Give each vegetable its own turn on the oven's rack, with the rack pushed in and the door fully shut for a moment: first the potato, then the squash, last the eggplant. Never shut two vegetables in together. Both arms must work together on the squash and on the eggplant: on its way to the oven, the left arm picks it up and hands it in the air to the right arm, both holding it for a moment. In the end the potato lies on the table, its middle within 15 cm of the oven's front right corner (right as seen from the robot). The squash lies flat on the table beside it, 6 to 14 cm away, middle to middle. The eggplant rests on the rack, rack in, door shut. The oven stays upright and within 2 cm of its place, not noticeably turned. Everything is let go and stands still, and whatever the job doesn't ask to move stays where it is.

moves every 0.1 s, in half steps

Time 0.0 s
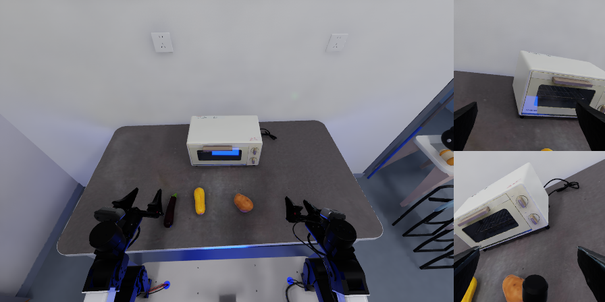C549 R561655328471522593583553514094 L432645331520505598596477482093

R490516505502486492500 L511508517493506488488
R477532513505472484500 L520516533485512475488
R457554520509452475500 L537524554476520457471
R445564523514438467500 L548524567473526444478
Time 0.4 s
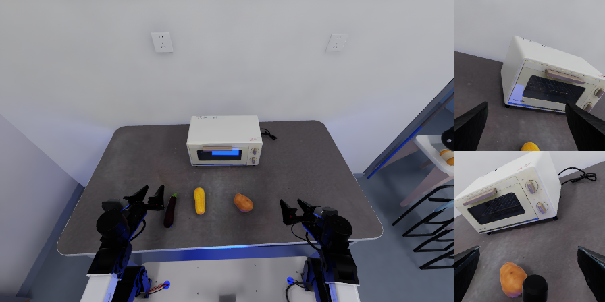C549 R557663330455525586584545530094 L436650339529514595588457479068

R440570525518430463500 L556522575470530436465
R440568527522426459500 L558518577470530432475
R440568527524426459500 L558516579470530432478
R440568527526426459500 L556516579470530432490
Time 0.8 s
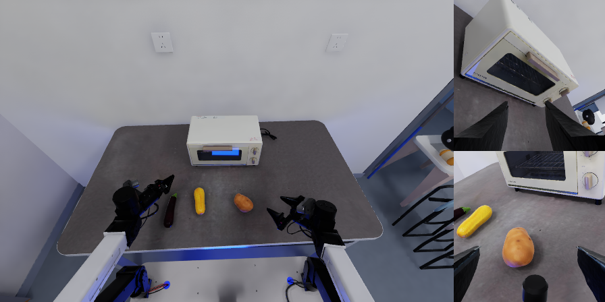C549 R546679335428533561569525568094 L447658354552518584558421481033

R444562525526430463500 L558516579470530432495
R450558525526434465500 L558516577470530432500
R461546516520450473500 L554514573472528436500
R471536508513462481500 L548512567473528440500
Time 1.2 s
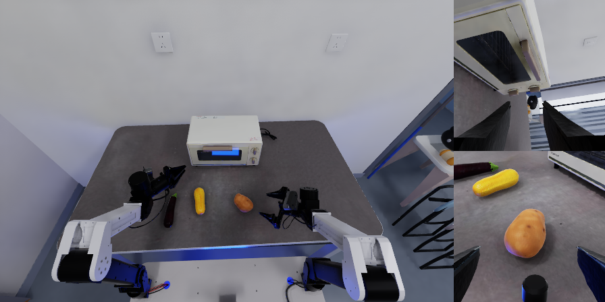C549 R538689339417542537543504590094 L457664369571510570519402494031

R484520501507480490500 L537506550481522453500
R492508498502490496500 L528504536486516465500
R496502496 L515498517495508482500
R496502496 L506498506498504494500
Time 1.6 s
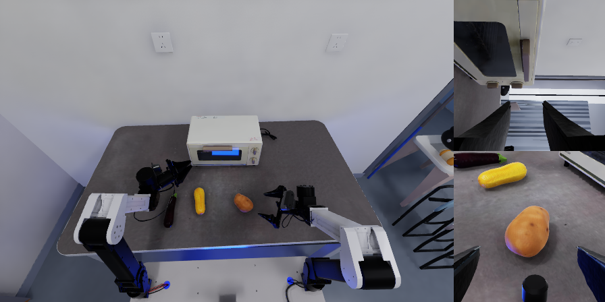C549 R537691340417544533537500593094 L461665375577501564499400502031

R496502496
R496502496
hold
hold
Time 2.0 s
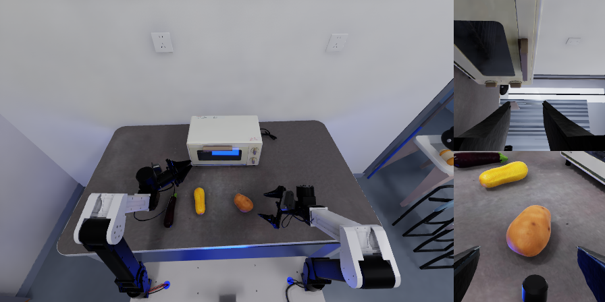C549 R537691339417545532537501593094 L461665375578500563499400502031

hold
hold
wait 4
R483516511 L517500525
R465532520 L531502550
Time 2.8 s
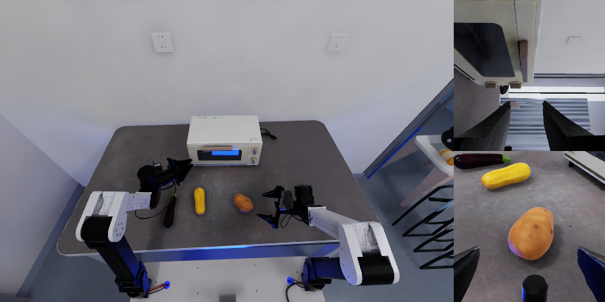C549 R535692340416544530535502594094 L463665377578500562499400501031

R452544529 L548504571
R450546533 L549506583
R450540533502506500500 L550506575
R452534531502506500500 L548506563
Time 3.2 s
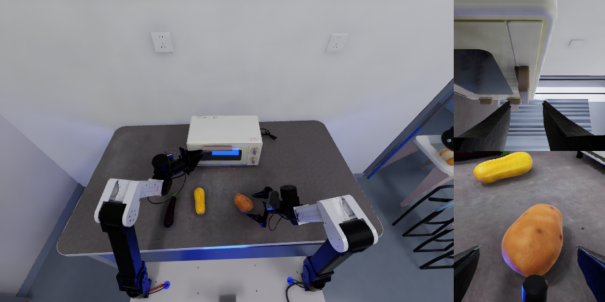C549 R525701344416545529534503594094 L473665391579500562499400501031

R458526530502506500500 L543506547
R464522526 L540504538
R481512517 L523504523500496500476
R495504510 L507504510500496500476
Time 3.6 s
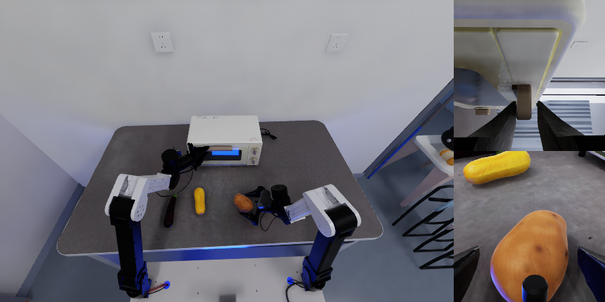C549 R519705347416545530535503594094 L479666397579501562500400502016

R504500506 L498504504500498500487
R504502504
R502502504
hold
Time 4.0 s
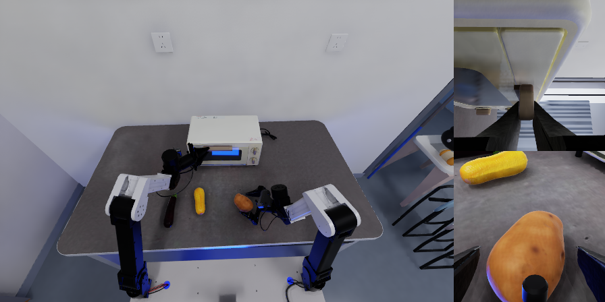C549 R519705348416545532536502593094 L479666397579501562500400502011

hold
hold
hold
hold
R500500500500500500460 L499502490506498506504
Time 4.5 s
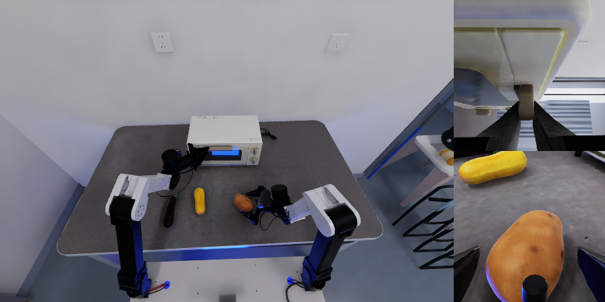C549 R519705348416545532537502593088 L479666397578500562500400501011

R500500500500500500460 L499504476511498511500
R500500500500500500460 L499510454521502519507
R500500498500500500460 L500514438528506528500
R500500498500500500460 L500522432532508532508
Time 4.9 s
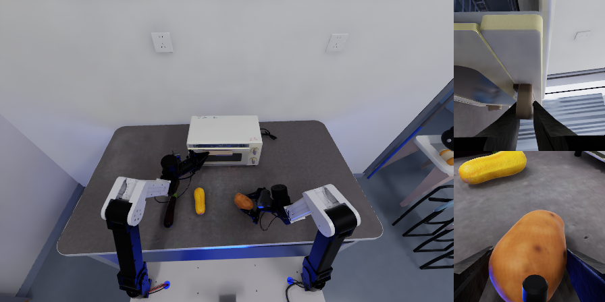C549 R519705348417545532537502593068 L479668390578502563511401489013

R500500500500500500460 L498528432536508532500
R500474500 L498534434538510534509
R498446500502502500490 L498538438540510536500
R484412505502522502490 L497544442542510536500
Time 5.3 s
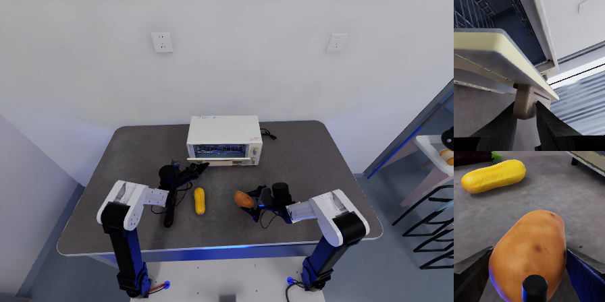C549 R518698348417544535539500592068 L479674379580504560529410468019

R473398510502540502490 L497546444546508537500
R463406516502562506490 L499550450548510539507
R463422522500574506490 L499554454550510541500
R460426528502582508490 L498552464548510537500
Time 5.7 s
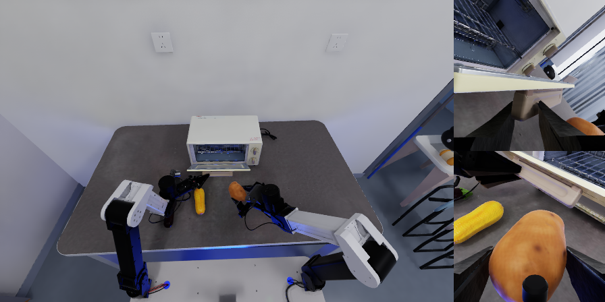C549 R509681350433541562568498574068 L478684371582506557544429445023

R464422532504584508490 L498548472542508532500
R470428528506580506490 L499534482535504526500
R479436525504574504490 L497526488527502522500
R489454517504556504490 L496514496517500513490
